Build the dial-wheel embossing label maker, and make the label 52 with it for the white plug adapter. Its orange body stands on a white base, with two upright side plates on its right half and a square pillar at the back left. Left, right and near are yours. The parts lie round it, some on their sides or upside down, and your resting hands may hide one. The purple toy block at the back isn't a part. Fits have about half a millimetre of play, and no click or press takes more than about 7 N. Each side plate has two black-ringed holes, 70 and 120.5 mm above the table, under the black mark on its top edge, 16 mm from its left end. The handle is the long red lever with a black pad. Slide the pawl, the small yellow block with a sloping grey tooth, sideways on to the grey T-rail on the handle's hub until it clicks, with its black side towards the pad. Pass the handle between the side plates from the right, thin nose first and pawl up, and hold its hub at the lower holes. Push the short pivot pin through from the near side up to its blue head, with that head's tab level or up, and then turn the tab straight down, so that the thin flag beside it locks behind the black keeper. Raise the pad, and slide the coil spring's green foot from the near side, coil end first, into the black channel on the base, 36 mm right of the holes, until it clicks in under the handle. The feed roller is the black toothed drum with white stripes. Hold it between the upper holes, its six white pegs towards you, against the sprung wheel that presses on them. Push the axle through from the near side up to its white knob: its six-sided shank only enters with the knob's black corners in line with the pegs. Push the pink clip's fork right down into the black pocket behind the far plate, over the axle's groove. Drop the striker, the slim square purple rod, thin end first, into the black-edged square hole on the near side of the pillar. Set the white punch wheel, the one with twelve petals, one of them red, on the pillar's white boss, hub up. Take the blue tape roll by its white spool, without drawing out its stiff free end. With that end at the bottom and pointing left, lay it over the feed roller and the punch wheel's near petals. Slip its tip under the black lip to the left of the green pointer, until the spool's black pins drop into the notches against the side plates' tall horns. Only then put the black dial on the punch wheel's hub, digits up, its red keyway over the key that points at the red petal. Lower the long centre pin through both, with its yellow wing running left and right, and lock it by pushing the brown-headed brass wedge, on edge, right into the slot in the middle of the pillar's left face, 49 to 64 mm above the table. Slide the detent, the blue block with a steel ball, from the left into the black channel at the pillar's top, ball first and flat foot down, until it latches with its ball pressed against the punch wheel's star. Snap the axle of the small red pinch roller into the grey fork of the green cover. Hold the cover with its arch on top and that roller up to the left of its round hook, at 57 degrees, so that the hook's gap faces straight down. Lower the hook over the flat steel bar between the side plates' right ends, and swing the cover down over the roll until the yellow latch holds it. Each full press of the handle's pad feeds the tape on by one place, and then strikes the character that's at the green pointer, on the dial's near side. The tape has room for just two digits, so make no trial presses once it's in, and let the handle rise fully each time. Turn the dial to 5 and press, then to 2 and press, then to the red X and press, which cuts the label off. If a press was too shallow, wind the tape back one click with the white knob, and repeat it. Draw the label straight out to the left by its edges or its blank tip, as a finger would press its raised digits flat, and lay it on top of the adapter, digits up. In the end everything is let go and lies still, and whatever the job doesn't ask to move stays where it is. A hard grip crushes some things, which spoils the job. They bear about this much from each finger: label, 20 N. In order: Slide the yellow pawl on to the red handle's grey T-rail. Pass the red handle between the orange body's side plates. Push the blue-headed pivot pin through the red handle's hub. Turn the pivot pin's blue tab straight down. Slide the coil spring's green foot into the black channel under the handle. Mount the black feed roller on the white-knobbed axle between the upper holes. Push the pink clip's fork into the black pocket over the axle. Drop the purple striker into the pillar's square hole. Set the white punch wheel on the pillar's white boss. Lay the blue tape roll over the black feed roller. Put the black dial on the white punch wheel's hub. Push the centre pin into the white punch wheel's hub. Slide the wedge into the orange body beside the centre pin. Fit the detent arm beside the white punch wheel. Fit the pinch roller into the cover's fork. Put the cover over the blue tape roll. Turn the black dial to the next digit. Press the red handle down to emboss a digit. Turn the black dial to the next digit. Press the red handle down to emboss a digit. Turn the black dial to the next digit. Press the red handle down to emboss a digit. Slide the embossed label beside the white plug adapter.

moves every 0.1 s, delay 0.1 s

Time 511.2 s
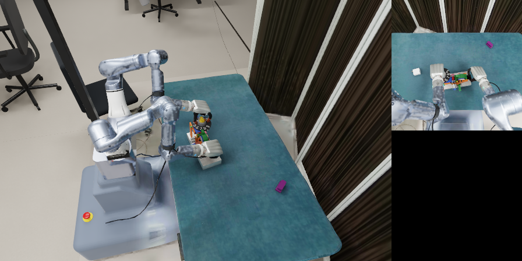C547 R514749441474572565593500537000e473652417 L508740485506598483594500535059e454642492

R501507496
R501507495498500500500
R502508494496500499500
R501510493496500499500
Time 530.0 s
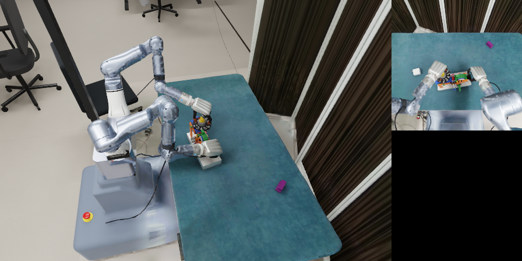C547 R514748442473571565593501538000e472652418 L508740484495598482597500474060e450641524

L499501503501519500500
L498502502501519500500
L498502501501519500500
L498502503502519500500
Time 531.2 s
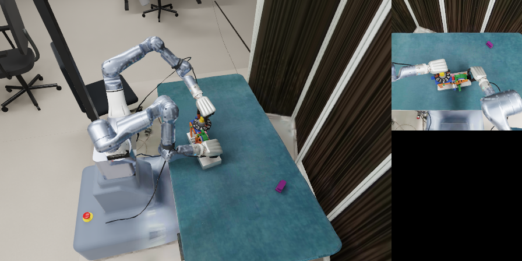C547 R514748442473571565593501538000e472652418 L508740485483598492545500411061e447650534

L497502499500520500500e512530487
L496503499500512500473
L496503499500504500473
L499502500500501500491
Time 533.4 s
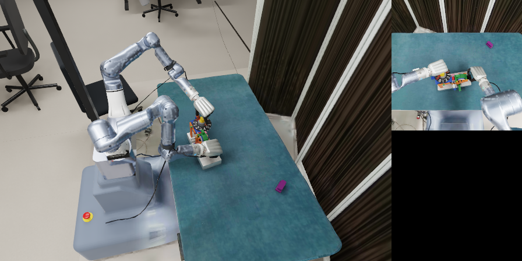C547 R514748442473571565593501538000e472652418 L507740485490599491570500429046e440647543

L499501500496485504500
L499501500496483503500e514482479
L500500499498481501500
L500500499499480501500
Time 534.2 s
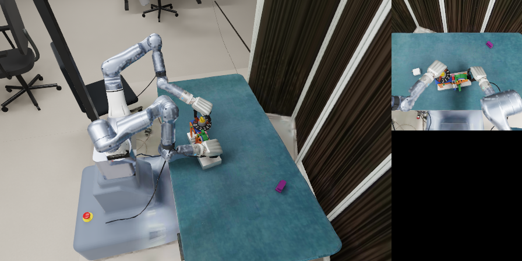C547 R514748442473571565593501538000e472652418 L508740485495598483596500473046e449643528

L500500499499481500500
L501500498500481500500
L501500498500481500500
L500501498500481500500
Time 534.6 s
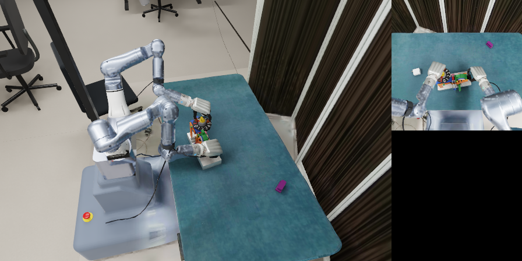C547 R514748442473571565593501538000e472652418 L508740485499598482600500497046e453644518

L500500498499482500500
L500500498499482500500
L501501498500481500500
L501500498500481500500
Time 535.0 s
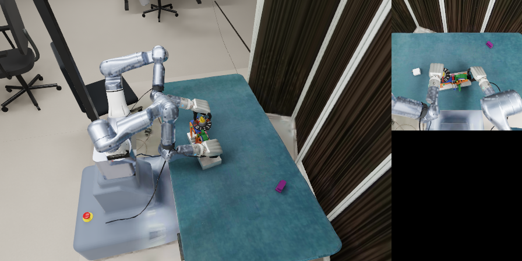C547 R514748442473571565593501538000e472652418 L508740485504598482597500523046e456647508

L501500498499489500525
L501500498499497500525
L501500499500500499512
hold
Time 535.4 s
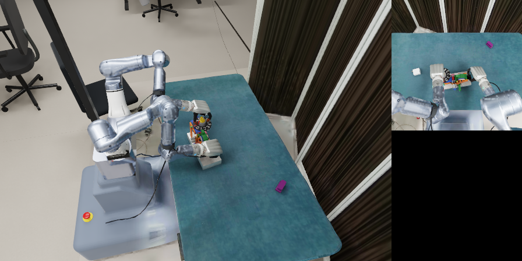C547 R514748442473571565593501538000e472652418 L508741485506598482593501536059e457649502

hold
L502499501
hold
hold
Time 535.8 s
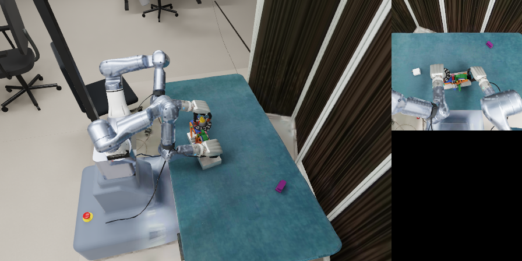C547 R514748442473571565593501538000e472652418 L508740485506598483593500536060e457650502

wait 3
R501504498
R501507496498500500500
R501509495
R502509495498500499500
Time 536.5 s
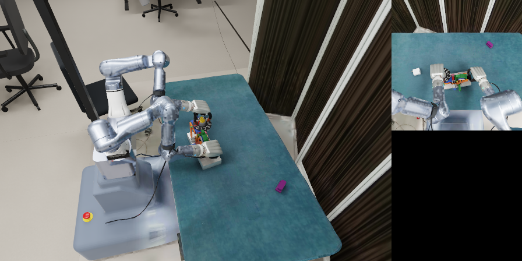C547 R514749441473572564593501538000e472653418 L508740485507598483593500536060e457650502

R502506495
R502506495498501499500
R502508494497501498500
R502509494496500499500
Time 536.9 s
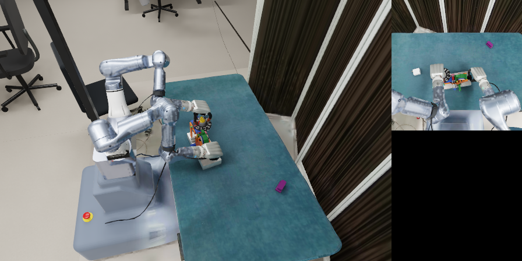C547 R514753439475574562593500537000e472656418 L508740485507598483593500536060e457650502

R501509495496500499500
R501510495496500499500
R501510495497500499500
R501510495496500499500
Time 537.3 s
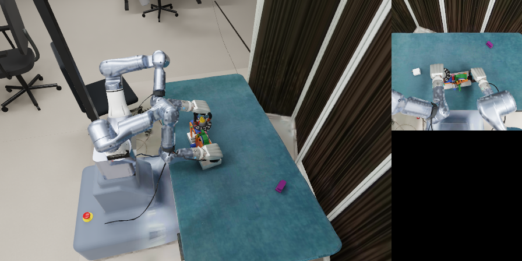C547 R515756438476577559593501538000e472659420 L508740485507598483593500536060e457650502

R501511495496500499500
R501511495496501499500
R501511495496501499500
R500511496496500499500
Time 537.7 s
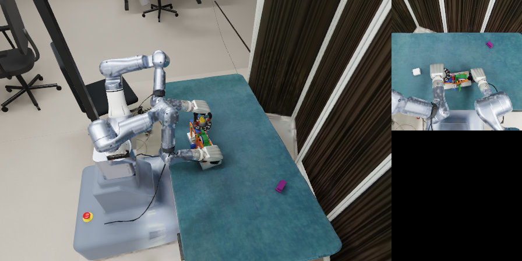C547 R516759437477581555593500538000e471661421 L508740485507598483593500536060e457650502

R500511497496500499500
R500511497496500499500
R500511497496500499500
R499511498497500499500
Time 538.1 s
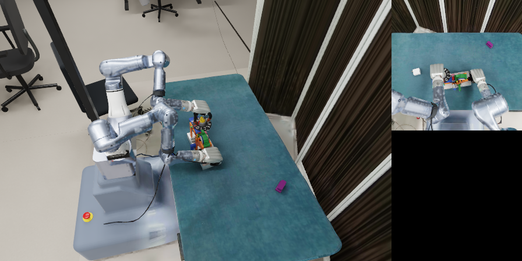C547 R516763436479584550593500538000e470664422 L508740485507598483593500536060e457650502

R499511499497500499500
R499508499
R498506499498500500500
R498506499
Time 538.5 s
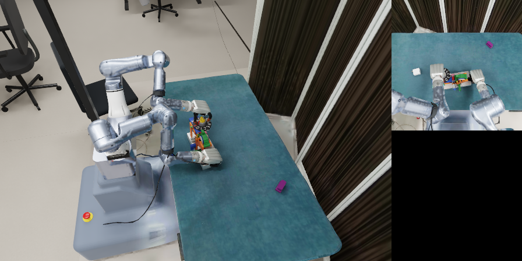C547 R516766435481586547593500538000e469667424 L508740485507598483593500536060e457650502

R498506499
R498506499498500500500
R497506499
R497506499
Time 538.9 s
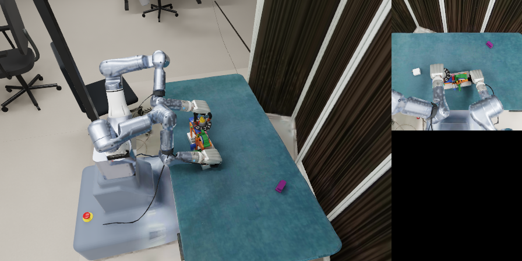C547 R516767435482587546593500538000e468669424 L508740485507598483593500536060e457650502

R497506498498500501500
R497507498
R496508498498501501500
R496508498497501501500
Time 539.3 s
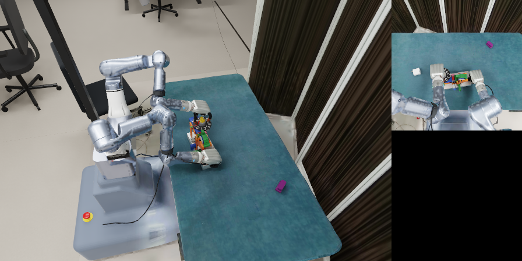C547 R516768435483588545593499538000e468669425 L508740485507598483593500536060e457650502

R500500500500500500500
R500500500500500500500
hold
hold
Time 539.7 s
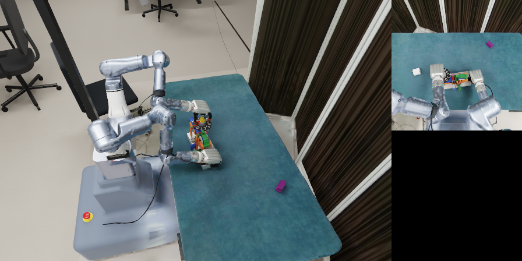C547 R516768436484588544593498537000e467670425 L508740485507598483593500536060e457650502

R499502499
R499502499
R499494499503500503500
R499486500507500506500
R500482500507500505500
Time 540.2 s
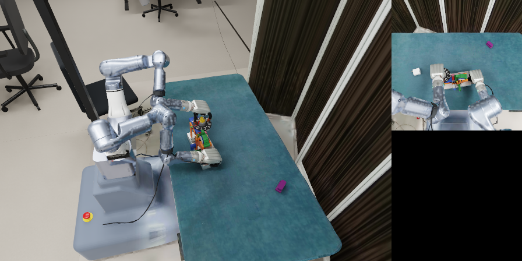C547 R516766436481586548593500537000e468668424 L508740485507598483593500536060e457650502

R501481499506501503500
R500481501507501503500
R500481503507500503500
R499481504506500502500
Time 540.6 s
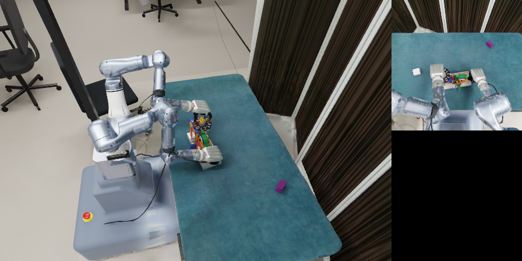C547 R515759437476579556593501537000e471661421 L508740485507598483593500536060e457650502

R499481505506500502500
R498481507507500502500
R498482508507500502500
R499485506504500502500
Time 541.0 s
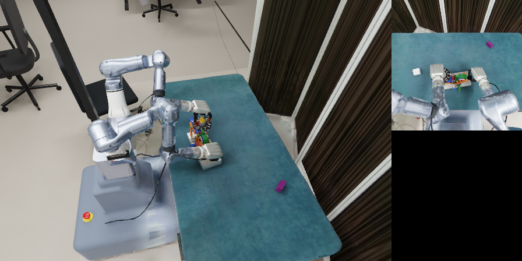C547 R514751440473572564593501537000e472655419 L508740485507598483593500536060e457650502

R499487505
R500492502
R500497500
hold
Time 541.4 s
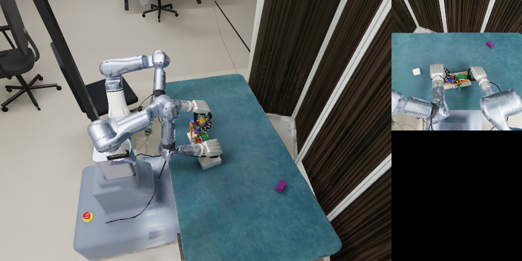C547 R514748441473571565593501538000e472651418 L508740485507598483593500536060e457649502

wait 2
R505495488 L500487500
R508490476501501499500 L500473500
R508491464500503496514 L500475503496500498500
R503495462499503495508 L498484507492500497500
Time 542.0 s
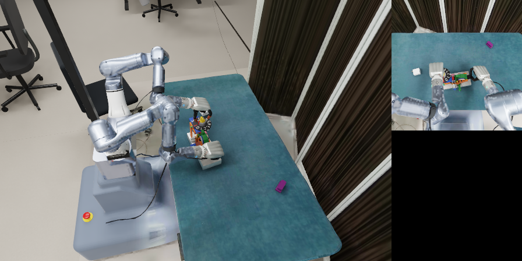C547 R515745436474571566593500537001e474651414 L508734485507598482594500535060e456645504

R500498464498502495500 L496490510492501498500
R499498465499502494507 L497496511490501497496
R497499464499503493507 L497503512488501496500
R495501463499503494505 L496507514489501496500
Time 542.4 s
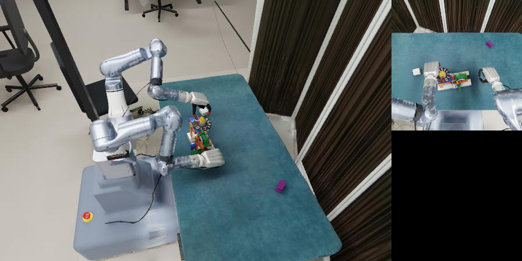C547 R516744422482573566594492534006e477656407 L507731488512594468594500535060e453642515

R495501463499503494510 L495507513489501496500
R496500462498503493510 L494507513488501496500
R496500464498503494506 L494507513489501496500
R496500464499503494510 L490508513489501496496
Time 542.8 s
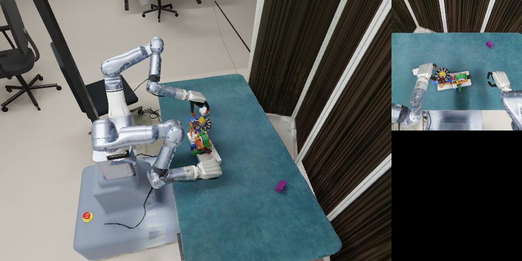C547 R514744407492575565594484530014e479665397 L505733493518586452594500534060e450647528

R496500463499503493510 L487509512488500496500
R496500464499503493506 L487510513488500496500
R496500464499502494510 L485510512489499496500
R496500463498502493510e494513463 L481512511489499497500
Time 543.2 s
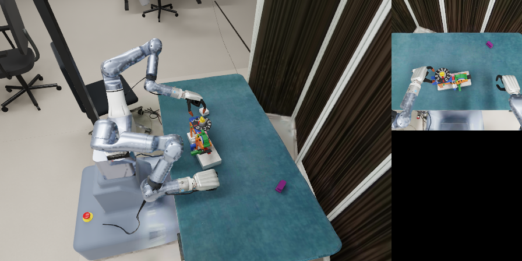C547 R513743392502576565593476526022e479673386 L501736498523575438594499534058e444654540

R497500464498503493506e492511462 L481512510488499496500
R498498464500504493511 L484512508489499496493
R498498463499503493510 L485512505491499497493
R497498464499502493506 L486511503491499497500
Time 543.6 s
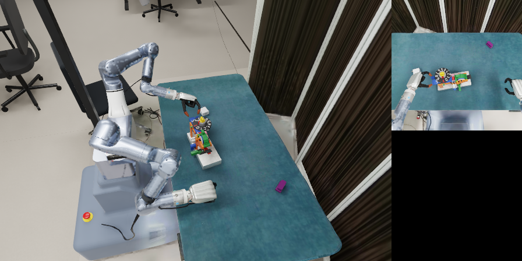C547 R511743376513577563591467523033e474679371 L493741501529560426593500536050e437665549

R497498466499502494510 L493509497495499498500
R497499470499502494510e485503469 L500507492
R498499475499502495506e486500471 L504504490
R499498479500502496500 L503504493
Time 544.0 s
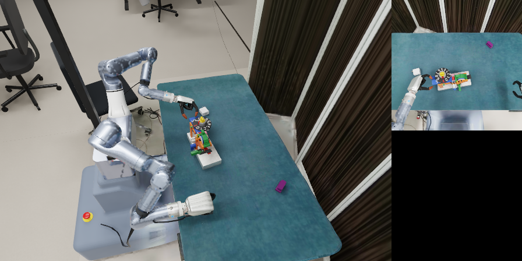C547 R510743364520576562589460521040e469682361 L492744499530557423593500537050e435671550

R499499486499501497500 L502503496
R499500489500501498507 L501501498
R500499490500501498507
R499500490499501498505e492496485
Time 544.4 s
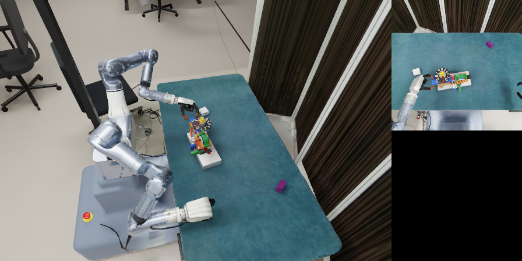C547 R510743359524576561588457520043e466682355 L492745498530557423593500537050e435673549

R499500491e491494484
R500498491501501499500
R500499491500501498500
R500500492
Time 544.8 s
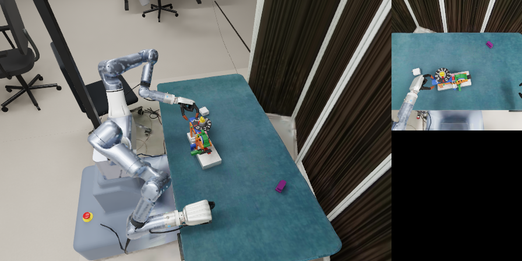C547 R510742356526575560587455519043e464681351 L492745498530557423593500537050e435673549

R500500495e493496489
R500500497e494496491
R500499497
hold
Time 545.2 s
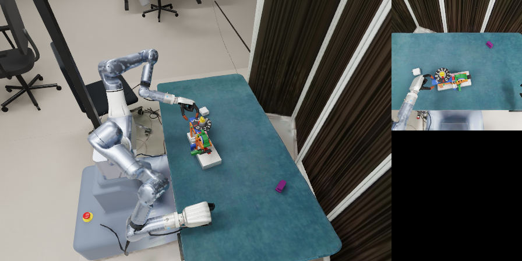C547 R509743355526575560587455519043e462681349 L492745498530557423593500537050e435673549

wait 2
L501501498
L502503495
L502503495499500500495
L502502496499500500495
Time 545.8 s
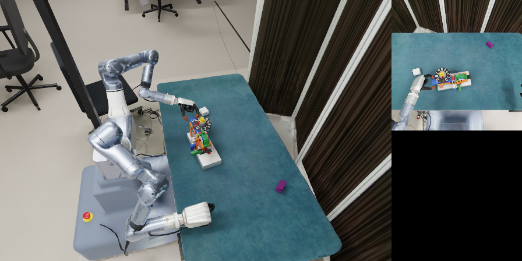C547 R509743354526575560587455519043e462681348 L493746497530556423593500537048e436674548

L501501498500500500483
L500501499500500500485
hold
hold
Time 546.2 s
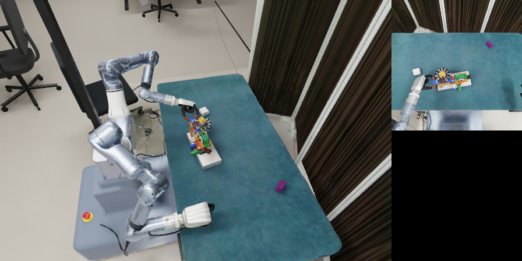C547 R509743354526575560587455519043e462681348 L493746496530556423593500537033e436675548

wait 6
L500500502
L499500503
L498500505
L498500507
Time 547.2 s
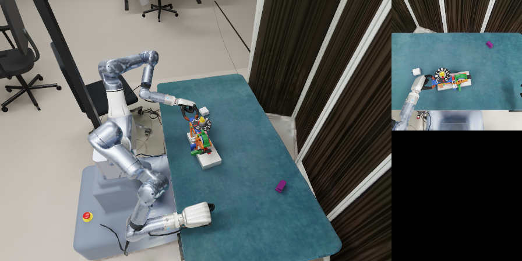C547 R509743354526575560587455519043e462681348 L493746496530556423593500536033e436674548

L497500509
L497500509
L498500506
L498500506
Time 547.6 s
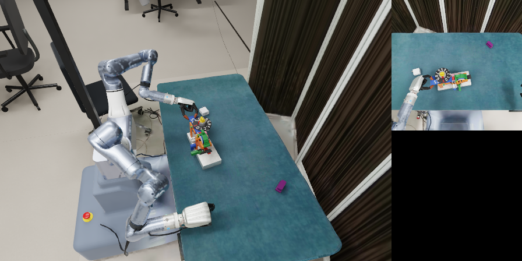C547 R509743354526575560587455519043e462681348 L492746499530556423593500537033e434673550

L497500507
L498500507
L498500506
L497500507
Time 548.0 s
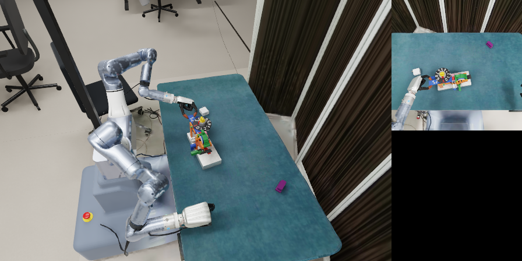C547 R509743354526575560587455519044e462681348 L491746501530556423593500537033e433672551

L497500507
L498500507
L498500507
L497500507
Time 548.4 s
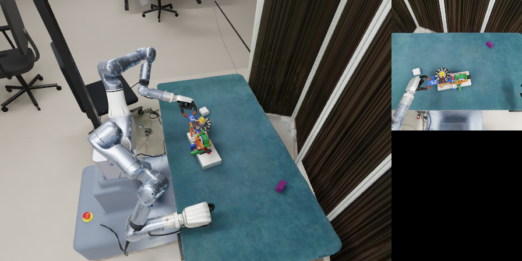C547 R509743354526575560587455519044e462681348 L490746504530556423593500537033e431671552

L497500507
L497500507
L498501506
L498501506
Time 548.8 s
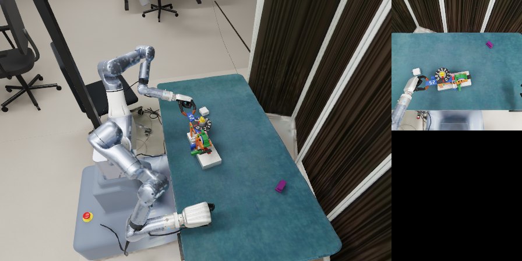C547 R509743354526575560587455519044e462681348 L489746507531556423593500537033e430670554

L497500507
L497500507
L498500506
L498500506
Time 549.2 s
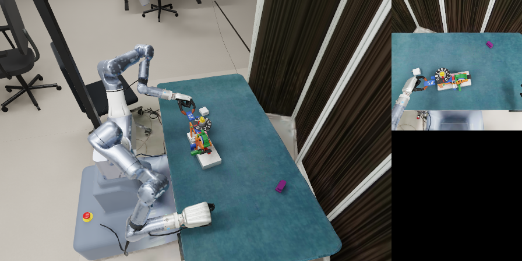C547 R509743354526575560587455519044e462681348 L488746509530556423593500537033e429669555

L498500505
L499500502
hold
hold
